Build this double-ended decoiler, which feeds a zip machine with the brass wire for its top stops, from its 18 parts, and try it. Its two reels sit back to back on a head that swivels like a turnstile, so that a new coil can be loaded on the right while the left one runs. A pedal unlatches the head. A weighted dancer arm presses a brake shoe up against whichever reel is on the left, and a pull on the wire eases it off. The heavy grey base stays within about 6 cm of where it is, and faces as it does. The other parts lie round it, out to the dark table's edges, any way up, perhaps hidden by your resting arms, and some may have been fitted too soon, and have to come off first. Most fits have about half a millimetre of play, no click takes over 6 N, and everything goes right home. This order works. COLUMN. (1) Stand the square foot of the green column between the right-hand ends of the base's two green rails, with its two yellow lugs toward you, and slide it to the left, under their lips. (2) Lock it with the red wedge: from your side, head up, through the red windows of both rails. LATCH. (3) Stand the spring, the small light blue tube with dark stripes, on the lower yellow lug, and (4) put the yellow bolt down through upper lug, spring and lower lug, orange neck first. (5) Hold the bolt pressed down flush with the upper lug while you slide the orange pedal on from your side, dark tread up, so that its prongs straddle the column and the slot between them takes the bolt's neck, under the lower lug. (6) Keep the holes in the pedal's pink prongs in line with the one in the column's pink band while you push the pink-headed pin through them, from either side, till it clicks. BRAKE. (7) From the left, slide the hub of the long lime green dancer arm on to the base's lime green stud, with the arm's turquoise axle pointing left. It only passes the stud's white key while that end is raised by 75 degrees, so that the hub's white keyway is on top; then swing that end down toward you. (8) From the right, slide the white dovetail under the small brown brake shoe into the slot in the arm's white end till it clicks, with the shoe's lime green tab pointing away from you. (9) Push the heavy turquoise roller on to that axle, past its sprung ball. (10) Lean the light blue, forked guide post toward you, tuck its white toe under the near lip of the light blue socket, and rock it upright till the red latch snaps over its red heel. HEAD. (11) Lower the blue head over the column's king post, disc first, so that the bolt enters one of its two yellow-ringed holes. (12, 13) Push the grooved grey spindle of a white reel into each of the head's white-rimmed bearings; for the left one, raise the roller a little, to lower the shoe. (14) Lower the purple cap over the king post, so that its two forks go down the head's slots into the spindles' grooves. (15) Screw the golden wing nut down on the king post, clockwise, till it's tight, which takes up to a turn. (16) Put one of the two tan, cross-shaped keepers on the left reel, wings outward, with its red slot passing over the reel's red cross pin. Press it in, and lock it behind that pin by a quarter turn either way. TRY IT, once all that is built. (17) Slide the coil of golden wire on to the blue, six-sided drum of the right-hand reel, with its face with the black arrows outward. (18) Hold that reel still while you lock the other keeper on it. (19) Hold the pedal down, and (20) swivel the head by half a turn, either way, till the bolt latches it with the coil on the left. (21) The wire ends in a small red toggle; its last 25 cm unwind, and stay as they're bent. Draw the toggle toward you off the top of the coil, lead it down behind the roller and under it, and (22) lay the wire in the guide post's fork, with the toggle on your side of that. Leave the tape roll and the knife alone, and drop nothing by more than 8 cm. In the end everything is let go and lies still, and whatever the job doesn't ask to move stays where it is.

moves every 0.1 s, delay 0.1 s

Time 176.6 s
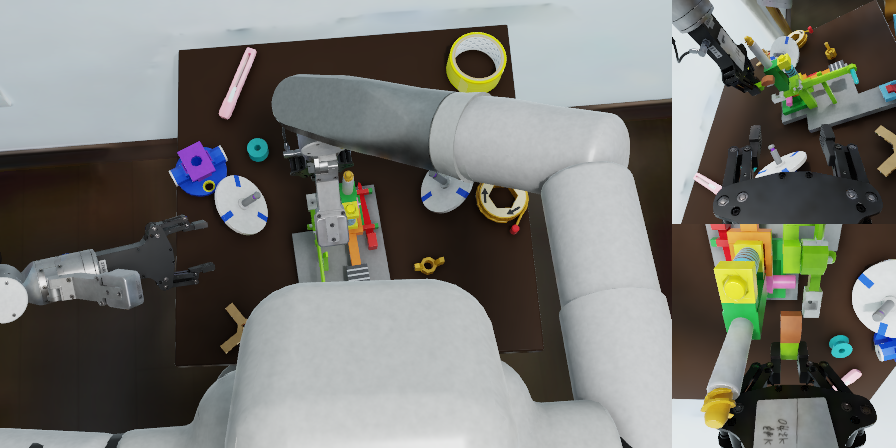C574 R495795355499600508401501486015e556689319 L455777322592527529512550415053e383701251

R499507497
R500508497e503511497
R500508497e503513497
R499507495
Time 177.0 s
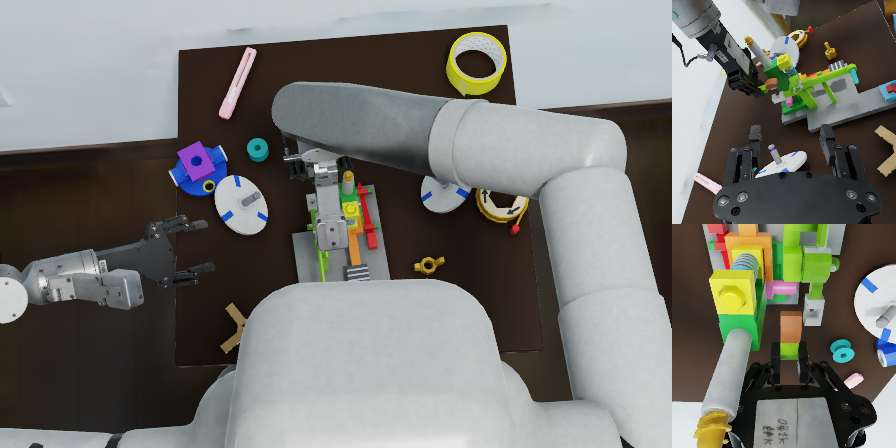C574 R495798355500600508401501485015e556691318 L455777322592527529512550415053e383701251

R499504497
hold
hold
hold
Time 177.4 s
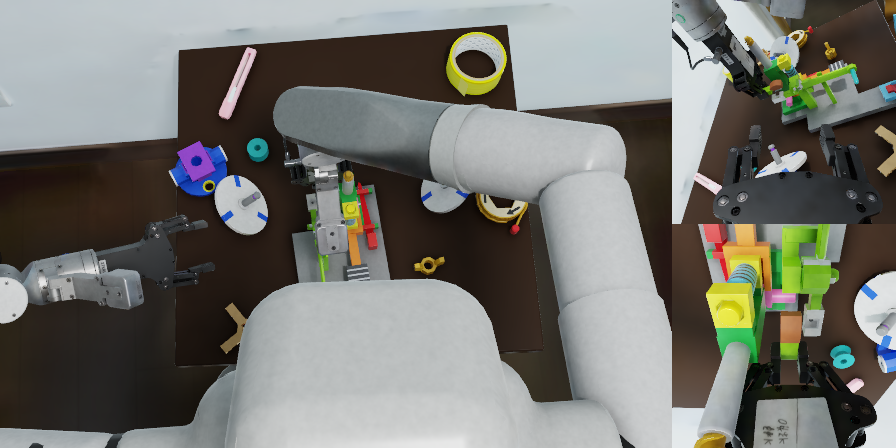C574 R495799354499600508401501486015e556693317 L455777322592527529512550415053e383701251

R496500499500499501490
R493500498500498502490
R494501498
R495502498
R496502499
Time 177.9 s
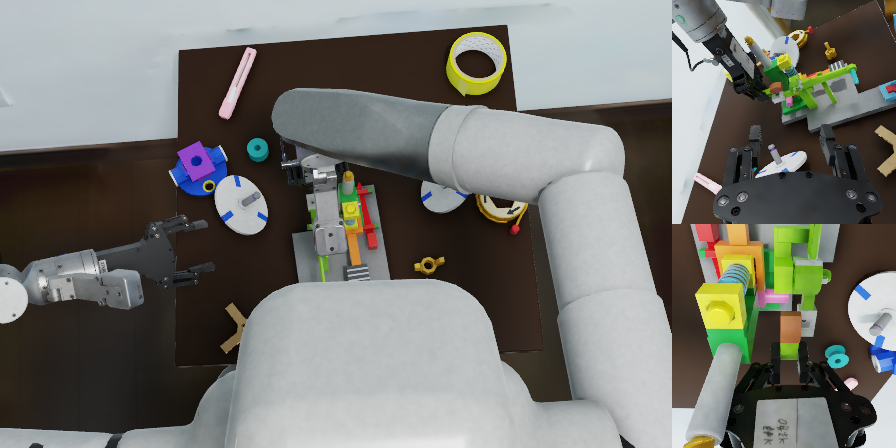C574 R493799353498600508401499484015e556693317 L455777322592527529512550415053e383701251

R496501500e500508497
R496500500e501509497
R495501498
R496500499
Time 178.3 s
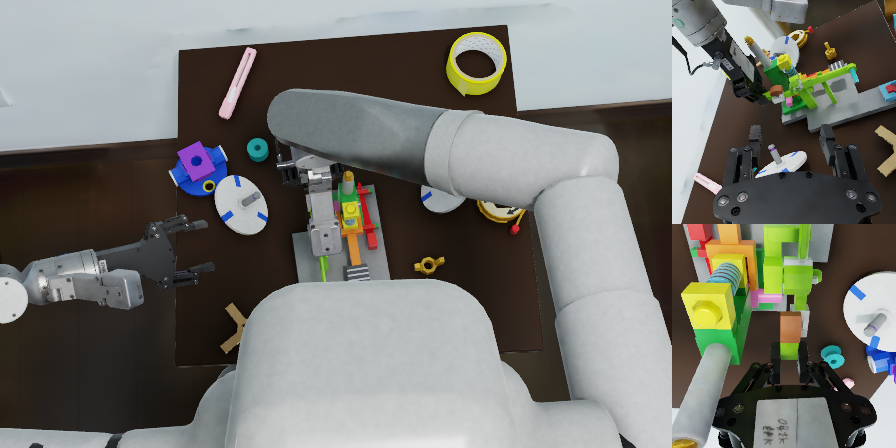C574 R492800353498600508401499484015e555696317 L455777322592527529512550415053e383701251

R495500500
R496500500
R498500500
hold
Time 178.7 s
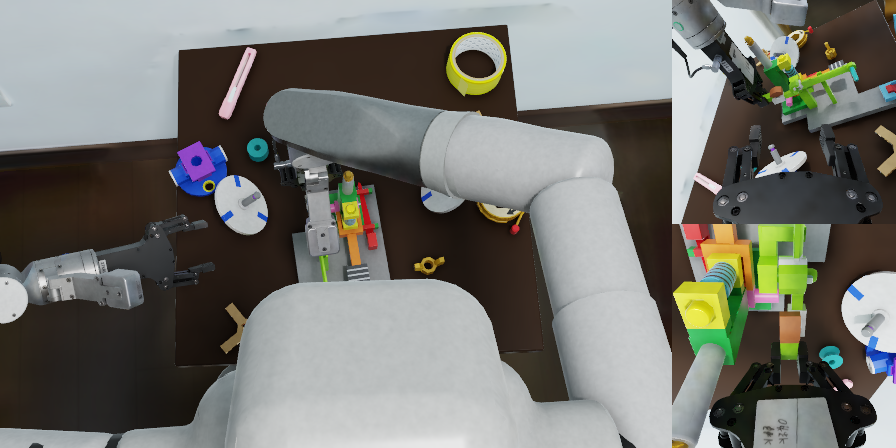C574 R491800353498600508401499484014e554696316 L455777322592527529512550415053e383701251

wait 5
R500500500
R501502500
R502502500501499500523
R502501500501499500523
R503501499500500499518
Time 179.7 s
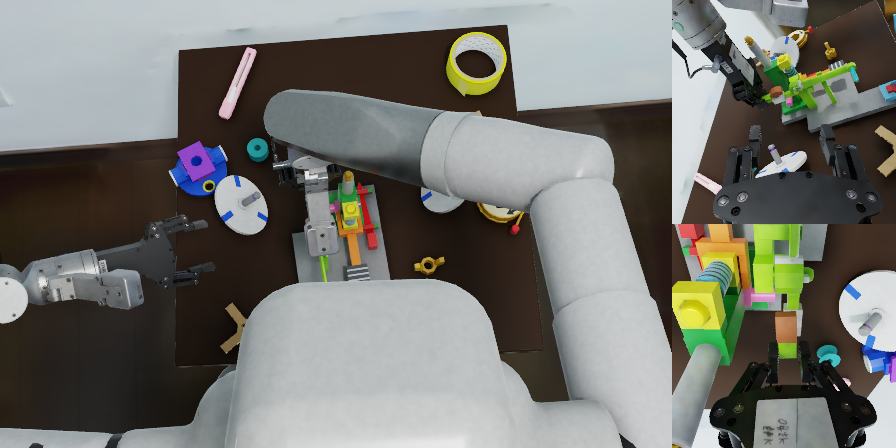C574 R490800353497600508401498483025e554696316 L455777322592527529512550415053e383701251

R504501500500500499505
R504501500
R503501500
R503501501
R502500496500500498500
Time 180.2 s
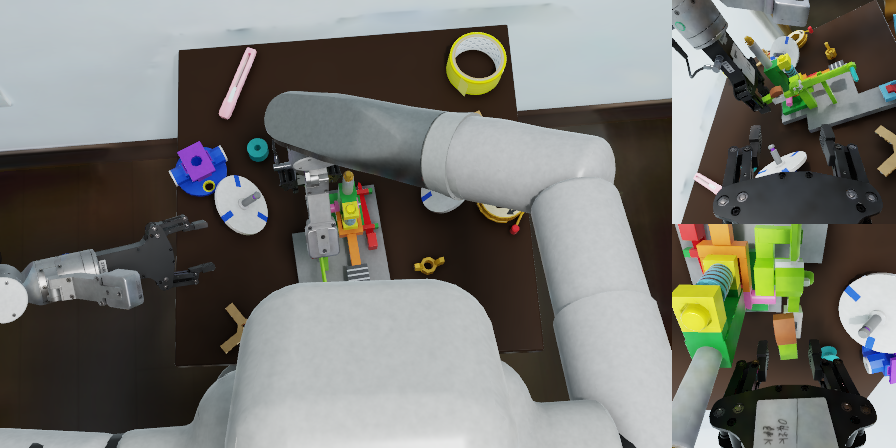C574 R491800353497600508401498483037e555696316 L455777322592527529512550415053e383701251

R500500493
R497500491
R498500492500500499500e502507498
R500500492499500498500e502508497
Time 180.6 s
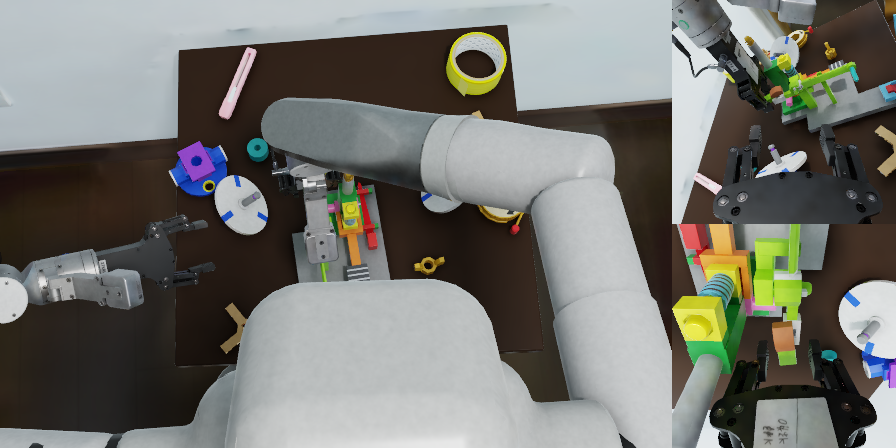C574 R491800351500600509401501483037e555697316 L455777322592527529512550415053e383701251

R498501490
R497501492499500499500
R498501496
R498500498
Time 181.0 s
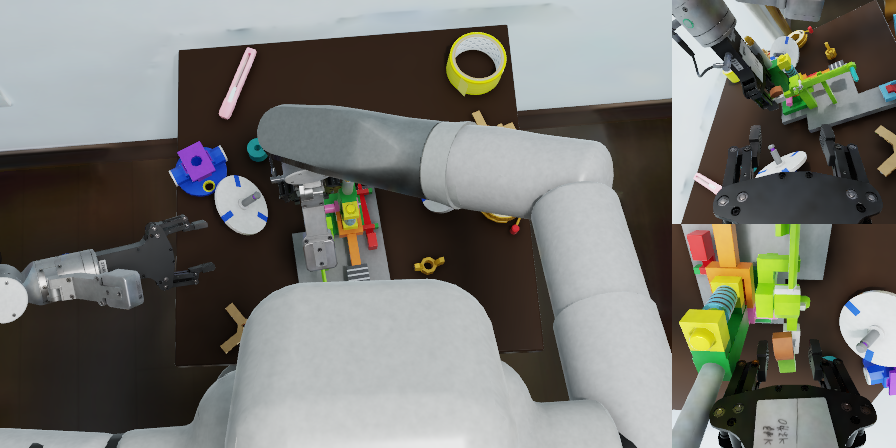C574 R491800348501600508401503483037e555698316 L455777322592527529512550415053e383701251

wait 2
R500503499
R500506499
R500508499
R500507498500500500500
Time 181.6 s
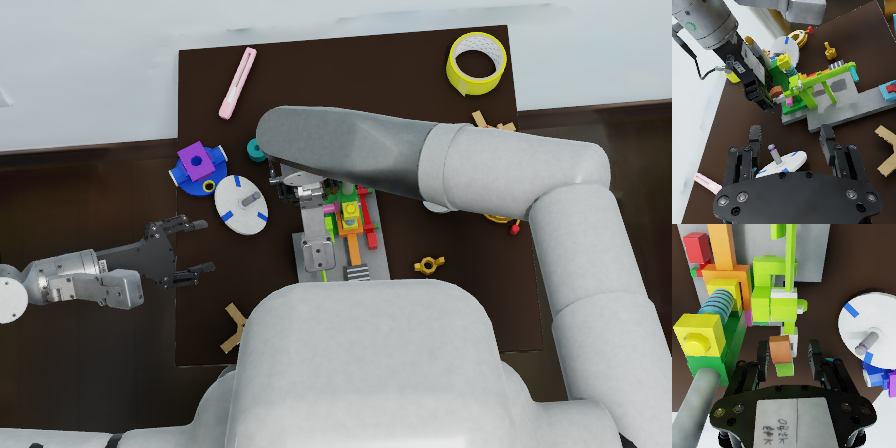C574 R491802348501600508401503484037e554699315 L455777322592527529512550415053e383701251

R500504499500500500469
R500501500500500500469
R500500500500500500480
R498500499500500501491
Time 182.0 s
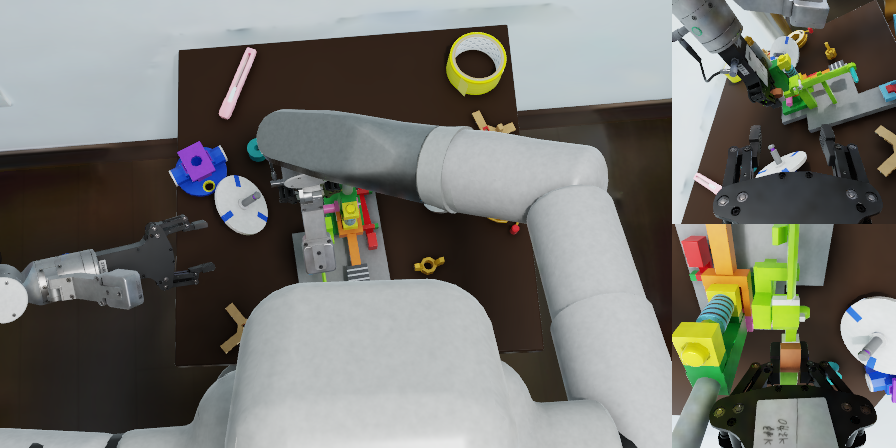C574 R491803348502600508401503484015e554700315 L455777322592527529512550415053e383701251

R499500500500500501491
R499500499500500501491
hold
hold
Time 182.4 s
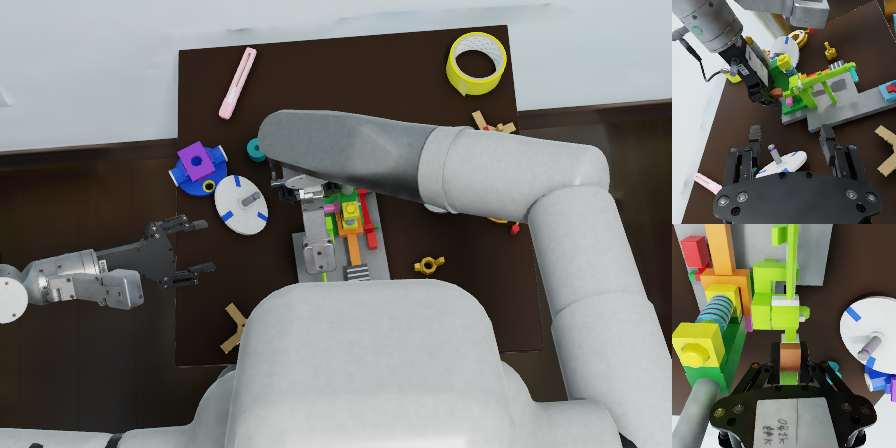C574 R491803348501600508401502484015e554700315 L455777322592527529512550415053e383701251

hold
hold
R500504500 L496508512494497503517
R500508501 L492516524487495507517
R500507501500500500516 L491518529486494509510
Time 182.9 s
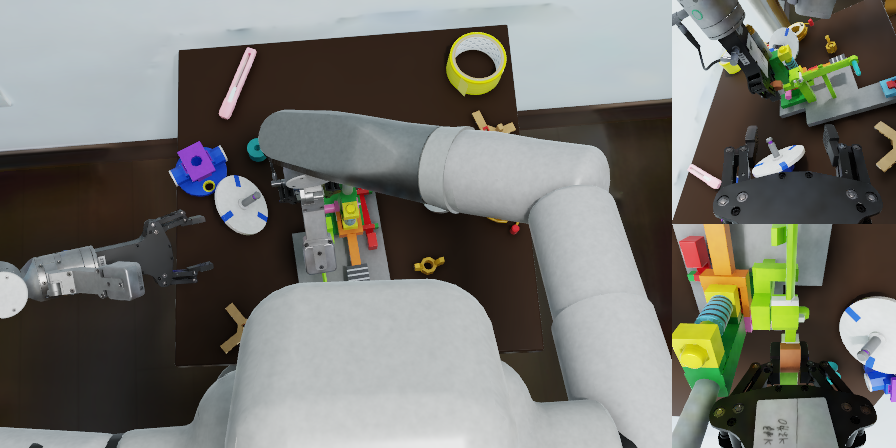C574 R491804348501600507401502484015e554700315 L453781327589535530514542410067e383702253

R501504500501500499516 L492517530487494508500
R501489501501500499512 L492518529488493508500
R501478501 L492518530488492508500
R501467506e511486506 L494515525490493507500
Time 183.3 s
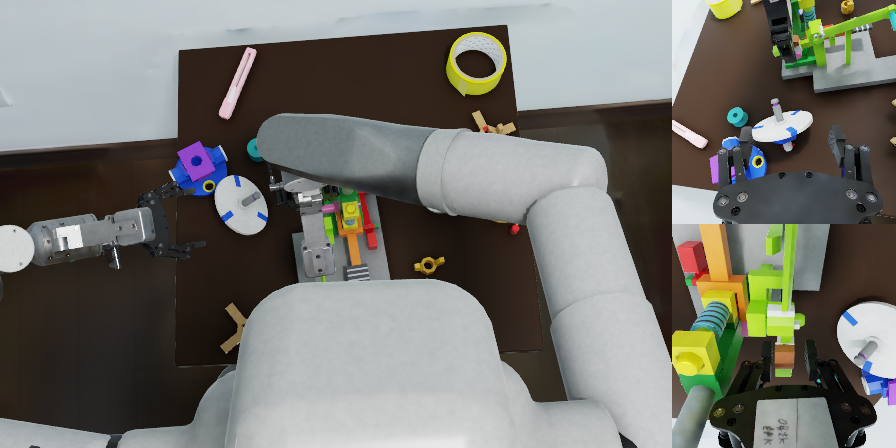C574 R490802347501600507401502483029e555699315 L449788337581549530519527406069e385703258

R501463508 L496512522492494506500
R500462508 L496511519492495505500
R501475507 L498506513496497503500
R504475505 L497506514496496503500
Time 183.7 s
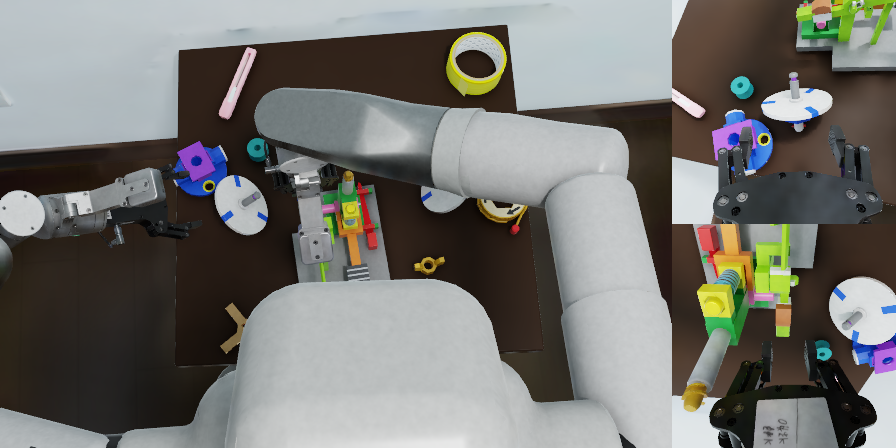C574 R489788349500600508401502484029e559692318 L446793346574560530525517405069e388706263

R509469501e510472506 L495511516493494504500
R509462503e511464507 L496511519493494505500
R509474506 L498507513496496503500
R512476504 L498507513496496503500
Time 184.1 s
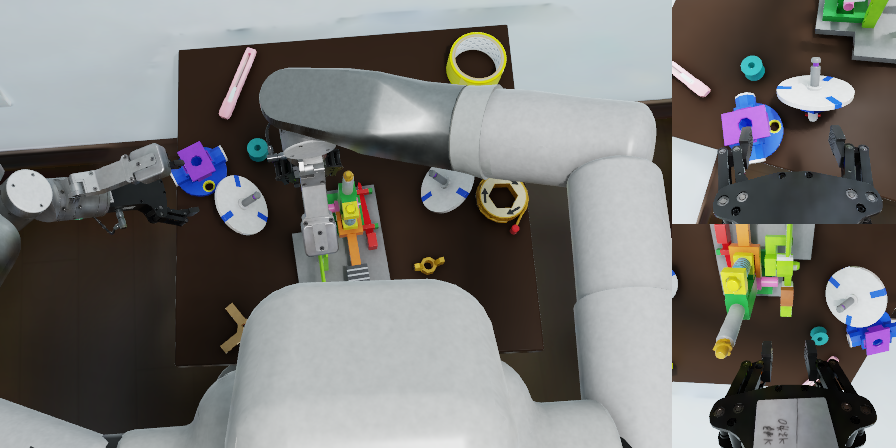C574 R492776349500600508401501483029e563682320 L444797352568566530532510406069e390708267

R516471500 L495511516494494505500
R516465502e514462501 L496511519494493505500
R510476503e505464501 L498507513496496503500
R521480505 L498507513496496503500
